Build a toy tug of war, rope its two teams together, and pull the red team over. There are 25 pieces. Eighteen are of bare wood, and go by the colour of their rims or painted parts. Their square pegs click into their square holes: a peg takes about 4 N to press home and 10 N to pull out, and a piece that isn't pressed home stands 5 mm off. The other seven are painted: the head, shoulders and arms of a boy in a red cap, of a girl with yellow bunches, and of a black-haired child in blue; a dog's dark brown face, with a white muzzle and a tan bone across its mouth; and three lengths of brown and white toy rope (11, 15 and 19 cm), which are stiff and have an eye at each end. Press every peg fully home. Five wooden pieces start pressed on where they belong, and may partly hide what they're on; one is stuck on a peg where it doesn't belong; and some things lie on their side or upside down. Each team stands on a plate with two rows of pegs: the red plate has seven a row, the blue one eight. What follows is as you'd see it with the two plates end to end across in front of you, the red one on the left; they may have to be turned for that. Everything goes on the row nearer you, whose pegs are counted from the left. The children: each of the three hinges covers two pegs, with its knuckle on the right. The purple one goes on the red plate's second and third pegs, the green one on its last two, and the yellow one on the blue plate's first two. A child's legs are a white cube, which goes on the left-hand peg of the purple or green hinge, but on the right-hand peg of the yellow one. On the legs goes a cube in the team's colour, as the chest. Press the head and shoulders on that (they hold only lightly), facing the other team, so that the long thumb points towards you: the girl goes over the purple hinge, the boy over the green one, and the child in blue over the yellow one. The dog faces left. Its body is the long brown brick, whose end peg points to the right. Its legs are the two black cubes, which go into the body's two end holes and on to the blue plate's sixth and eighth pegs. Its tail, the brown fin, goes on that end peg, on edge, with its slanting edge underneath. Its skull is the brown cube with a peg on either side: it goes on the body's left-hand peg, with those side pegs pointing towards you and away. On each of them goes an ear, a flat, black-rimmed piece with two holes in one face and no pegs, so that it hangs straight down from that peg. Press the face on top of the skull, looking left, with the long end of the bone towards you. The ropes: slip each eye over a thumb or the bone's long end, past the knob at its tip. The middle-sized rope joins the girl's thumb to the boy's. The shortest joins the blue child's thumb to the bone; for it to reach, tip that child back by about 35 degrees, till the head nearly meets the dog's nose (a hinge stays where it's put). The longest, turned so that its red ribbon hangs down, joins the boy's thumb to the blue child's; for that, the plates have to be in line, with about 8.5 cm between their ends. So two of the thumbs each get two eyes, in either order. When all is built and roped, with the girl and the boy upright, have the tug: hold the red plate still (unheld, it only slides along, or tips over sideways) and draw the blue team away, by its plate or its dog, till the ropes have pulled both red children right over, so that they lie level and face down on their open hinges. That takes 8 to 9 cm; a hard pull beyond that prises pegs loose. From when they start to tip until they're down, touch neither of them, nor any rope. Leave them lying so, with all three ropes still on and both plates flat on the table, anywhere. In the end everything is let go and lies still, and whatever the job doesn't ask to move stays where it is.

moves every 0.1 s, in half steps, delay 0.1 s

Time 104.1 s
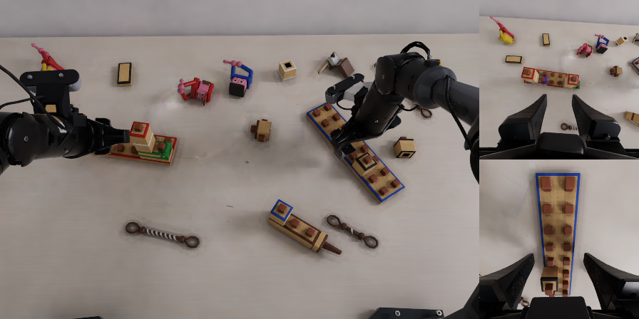C562 R561668348500600502585499552090 L439633332509584553600492495046

R502526495 L499478509508498497500
R503514497 L498478507508500499500
R501508497 L500478506508500499500
R501508497 L501478508508500499500
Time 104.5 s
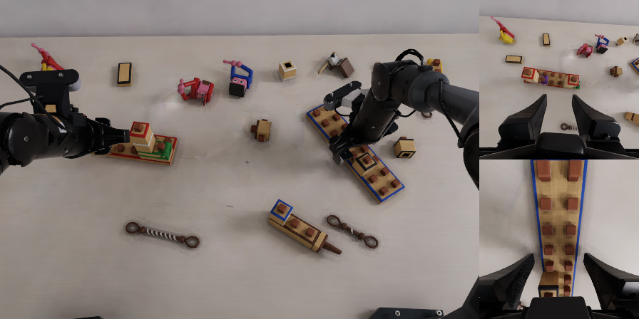C562 R561671347500600500585500552090 L439633332509584553600492495046

R501508497 L499478509508500497500
R502506499 L499478509509498497500
R502506499 L500478506508500499500
R502506499 L501478508508500499500
R502506499 L500478506508500499500
R502506499 L499478509509498497500
R502506499 L499478509508498497500
R502504499 L498478507508500497500
L500478506508500499500
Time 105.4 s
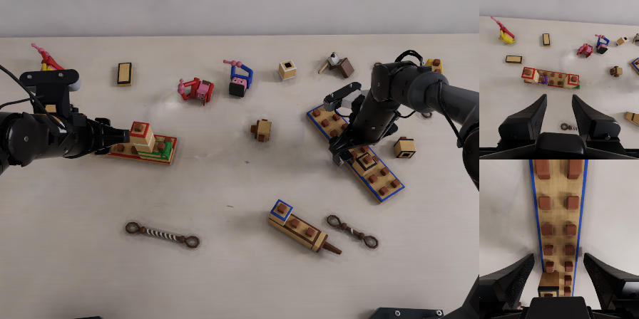C562 R561672347500600500586500551090 L439633332509584553600492495046

L501478508508500499500
L501478508508500497500
R500500500500500500460 L498478507508498497500
R500500500500500500460 L500478506508500499500
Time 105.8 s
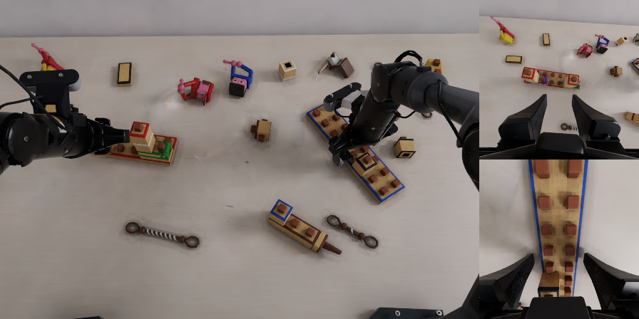C562 R561672347500600500586500551076 L439633332509584553600492495046

R500500500500500500460 L501478508508500499500
R500500500500500500460 L501478508508500497500
R500500500500498500460 L498478507508498497500
R500500500500500500460 L500478506508500497500
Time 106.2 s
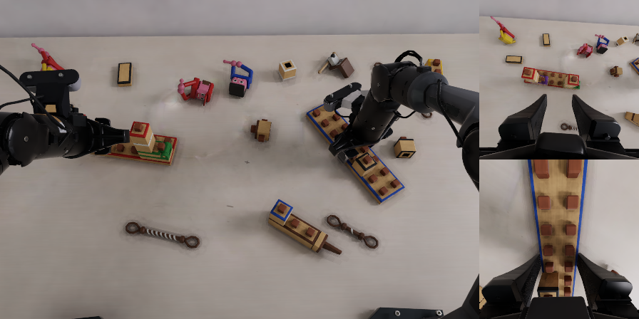C562 R561672347500600500586500551063 L439633332509584553600492495046

L501478508508500499500
L501478508508500499500
L501478508508500499500
L499478509509498497500
L500478506508498497500
L500478506508498497500
L498478507508500499500
L499478509508500499500
L499478509508500499500
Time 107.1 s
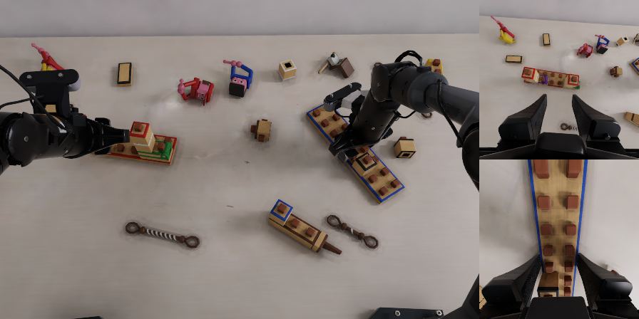C562 R561672347500600500586500551063 L439633332509584553600492496046

L500478506508500497500
L500478506508500499500
L501478508508500499500
L498478507508500499500
R502484493497498499490 L500478506508500497500
R502468487493498498490 L501478508508500497500
R500450494497496499490 L501478508508500499500
R496432501502492499490 L501478508508500499500
R472434505506472500490 L500478506508500499500
R448442503506454500490 L500478506508500497500
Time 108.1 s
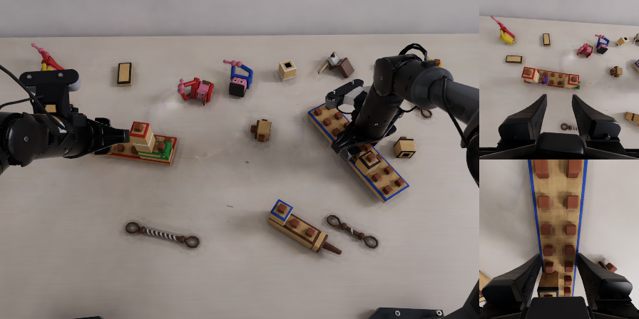C562 R561666346501600498585500553063 L439633332509584553600492496046

R421450491506436500490 L501478508508500497500
R399452484506426500490 L501478508510500499500
R392450476506420500490 L501478508508500499500
R392450474507418502490 L498478507508500499500
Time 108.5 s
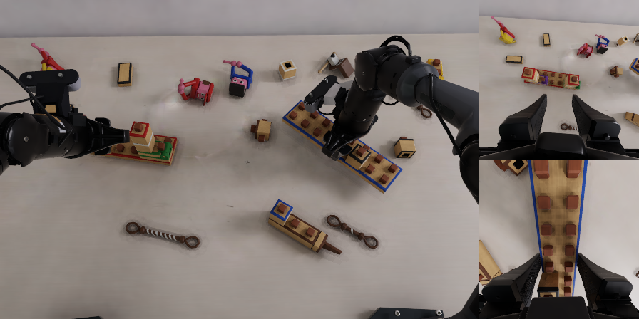C562 R547661344501600500560500580063 L439633332509584553600492496046

R394452469507420502490 L501478508509500497500
R395456464507424502490 L501478508508500497500
R406464467505438502490 L500478506508500499500
R416472470505450502490 L501478508508500499500
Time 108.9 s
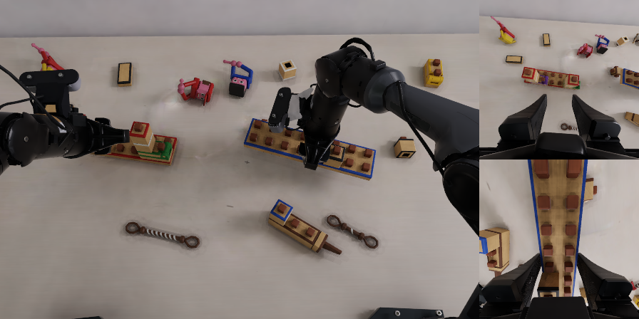C562 R531657339500600502522498598063 L439633332509584553600492496046

R435496482505470502490 L501478508508500497500
R447518495505482502490 L501478508508500497500
R464544500503492501490 L500478506510500499500
R474560498501494502490 L501478508508500499500
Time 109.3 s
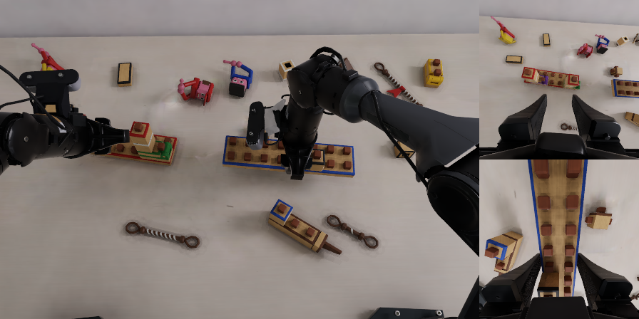C562 R523660336500600502509498600063 L439633332509584553600492496046

R487552494498496501490 L501478508508500499500
R494542489497496499490 L499478509509500497500
R495520491 L501478508508500497500
R492506494 L501478508508500499500
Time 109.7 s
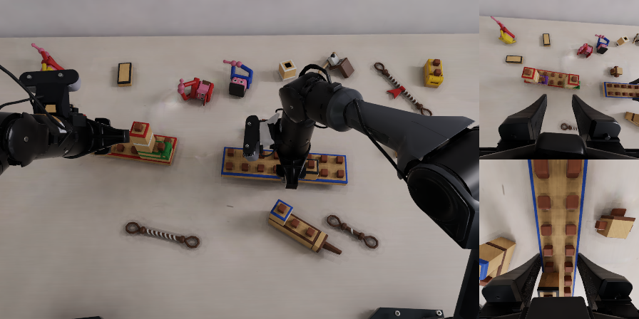C562 R523668335501600500509500600063 L439633332509584553600492495046

R490496497 L501478508508500499500
R489494498 L499478509508500497500
R490494497 L501478508509498497500
R490494497 L501478508508500499500
R491494499 L501478508508500499500
R491494499 L499478509508498497500
R490494497 L499478509509498497500
R490494497 L499478509509498497500
R491494499 L501478508508500499500
R490494497 L501478508508500499500
R490494497 L499478509508500499500
R489502499 L499478509508498497500
R488508502 L499478509508498497500
R487512500 L501478508509500497500
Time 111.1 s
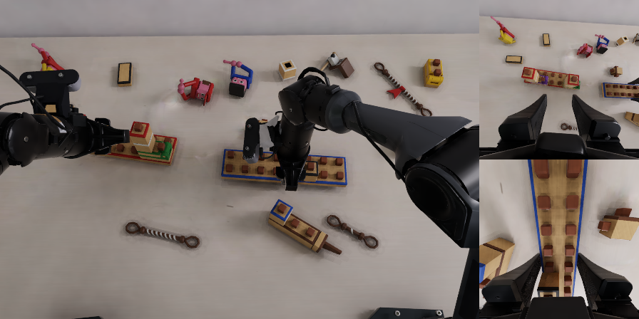C562 R523669335501600500509500600063 L439633332509584553600492495046

R487512498 L501478508508500497500
R489510498 L501478508508500499500
R492510494 L501478508508500499500
R492506494 L501478508508500499500
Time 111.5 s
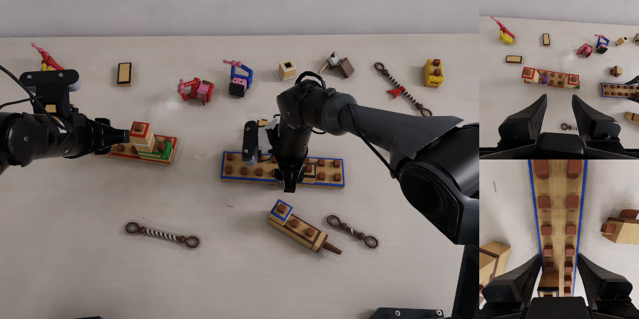C562 R523672336501600500508500600063 L439633332509584553600492495046

R492502494 L499478509508498497500
R492502494 L499478509508498497500
R492502494 L499478509509498497500
R492502494 L501478508509500497500
R492502494 L501478508508500499500
R494502496 L501478508508500499500
R494502496 L501478508508500499500
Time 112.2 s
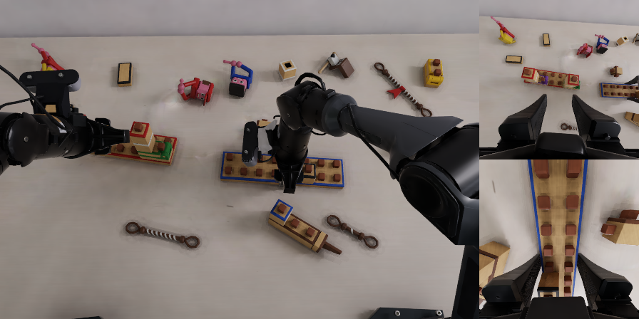C562 R523672335501600501508499600063 L439633332509584553600492495046

R497502497 L499478509508498497500
R497502497 L499478509508498497500
R497502497 L499478509509498497500
R497502497 L501478508508500497500
R497502497 L501478508508500499500
R497502497 L501478508508500499500
R497502497 L501478508508500499500
L499478509509498497500
L499478509508498497500
L501478508508500497500
L501478508508500499500
R500502500499500498517 L501478508508500499500
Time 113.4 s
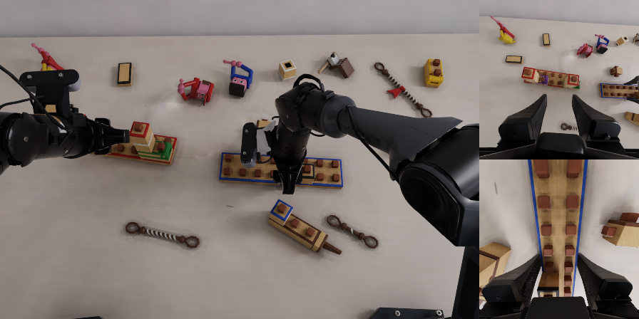C562 R522672335501600501507499600063 L439633332509584553600492495046

R500502500499500498517 L499478509508498497500
R500502500499500498514 L499478509508498497500
R505496502 L501478508509500497500
R508492506 L501478508508500499500
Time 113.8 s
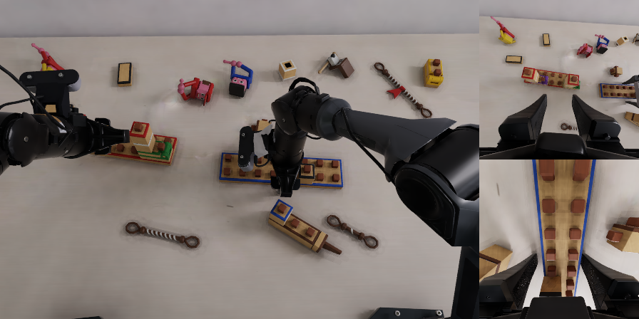C562 R521673334501600501506499600078 L439633332509584553600492495046

R509492507 L501478508508500499500
R509492507 L499478509508500499500
R509492507 L499478509509498497500
R509492507 L499478509509498497500
R513476502497504499500 L501478508508500499500
R515458495494504496500 L501478508508500499500
R515430495496502495500 L499478509508500499500
R514404497 L499478509509498497500
R510392516508502504500 L501478508509500497500
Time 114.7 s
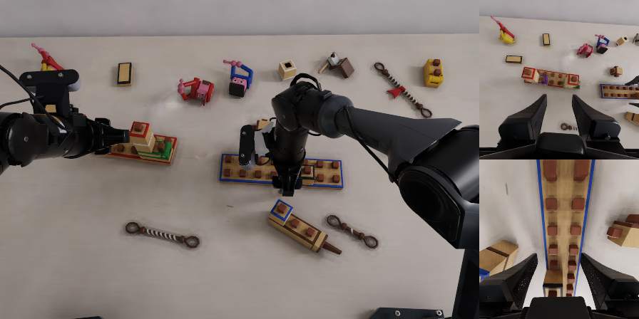C562 R522667333503600498506502600078 L439633332509584553600492495046

R509390531516502509500 L501478508508500497500
R518408545519512512500 L501478508508500499500
R529428553520522514500 L501478508508500499500
R553454581518542515500 L501478508508500499500
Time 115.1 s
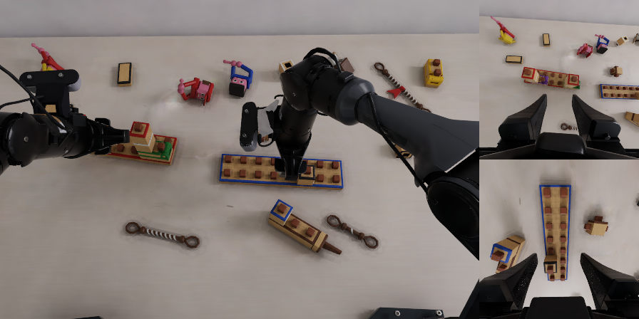C562 R522654337498600506510494599078 L439633332509584553600492495046

R566470604516558516500 L501478508509498497500
R587480629519572517500 L499478509508498497500
R601490639519578519500 L499478509508500497500
R619496637519578519500 L499478509508500499500
